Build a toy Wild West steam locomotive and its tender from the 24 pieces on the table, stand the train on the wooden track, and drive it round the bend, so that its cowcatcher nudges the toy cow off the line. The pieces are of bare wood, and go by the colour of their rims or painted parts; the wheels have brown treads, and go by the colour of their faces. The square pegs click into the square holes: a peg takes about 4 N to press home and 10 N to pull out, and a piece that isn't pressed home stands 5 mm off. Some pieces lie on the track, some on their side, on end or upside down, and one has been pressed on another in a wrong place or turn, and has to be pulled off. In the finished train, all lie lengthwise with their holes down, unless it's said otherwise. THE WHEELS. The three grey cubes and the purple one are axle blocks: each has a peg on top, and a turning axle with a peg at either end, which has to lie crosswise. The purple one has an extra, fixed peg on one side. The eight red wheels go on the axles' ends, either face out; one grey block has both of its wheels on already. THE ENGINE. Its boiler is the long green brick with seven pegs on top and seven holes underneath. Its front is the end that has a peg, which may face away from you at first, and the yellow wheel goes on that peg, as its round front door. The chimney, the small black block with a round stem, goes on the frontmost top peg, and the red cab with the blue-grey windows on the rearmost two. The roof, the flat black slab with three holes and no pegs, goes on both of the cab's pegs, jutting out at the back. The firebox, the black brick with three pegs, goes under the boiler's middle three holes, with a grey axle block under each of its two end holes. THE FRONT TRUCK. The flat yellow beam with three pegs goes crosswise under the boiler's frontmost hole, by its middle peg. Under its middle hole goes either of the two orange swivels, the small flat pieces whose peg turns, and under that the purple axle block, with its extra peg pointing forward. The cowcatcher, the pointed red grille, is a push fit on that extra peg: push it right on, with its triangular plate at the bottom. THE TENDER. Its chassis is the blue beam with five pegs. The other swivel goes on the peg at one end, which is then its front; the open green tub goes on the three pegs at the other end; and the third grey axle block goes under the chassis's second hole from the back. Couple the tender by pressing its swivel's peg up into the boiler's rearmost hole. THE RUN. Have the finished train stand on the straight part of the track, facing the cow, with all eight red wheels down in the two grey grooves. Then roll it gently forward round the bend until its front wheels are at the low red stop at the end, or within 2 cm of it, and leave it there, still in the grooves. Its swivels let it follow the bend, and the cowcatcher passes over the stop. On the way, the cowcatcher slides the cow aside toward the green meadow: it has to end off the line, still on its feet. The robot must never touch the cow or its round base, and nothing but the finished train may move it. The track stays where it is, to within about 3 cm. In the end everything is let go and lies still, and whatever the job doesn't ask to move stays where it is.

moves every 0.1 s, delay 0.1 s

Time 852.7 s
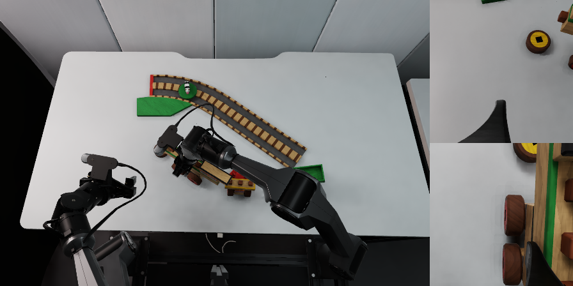C568 R479715322478597511555503583031 L438700302508583556599500485074

R500484504500502501490
R499485505
R498486505501502502490
R499489506501502503490
R500492505501502503490
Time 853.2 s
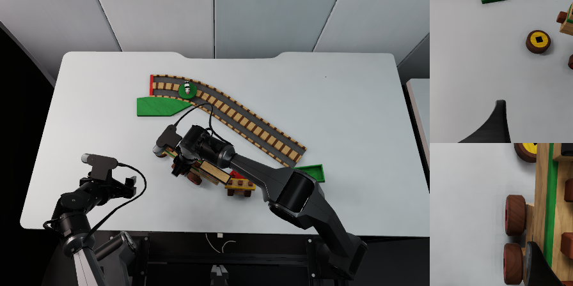C568 R478715322479597510556504583031 L438700302508583556599500485074

R500493505501501502490
R501493505
R502493504
R502493504
R502493504
R502493504
R502494503
R501494502
R501494502
R501494502
R501495502
R500495502
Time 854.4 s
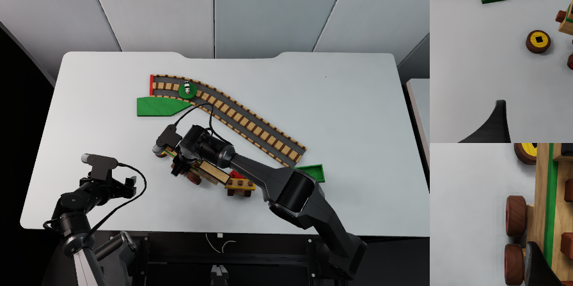C568 R478715322478597510556504583031 L438700302508583556599500485074

R500495502
R499496502
R499497502
R499498501
R499499501
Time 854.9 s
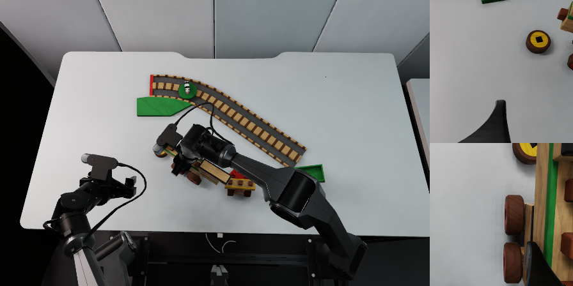C568 R478714322478597510556504582031 L438700302508583556599500485074

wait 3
R499500502501500501490
R499500503502500501490
R500500505
R502501505502501500490
R503502504
R502502503
R502502502
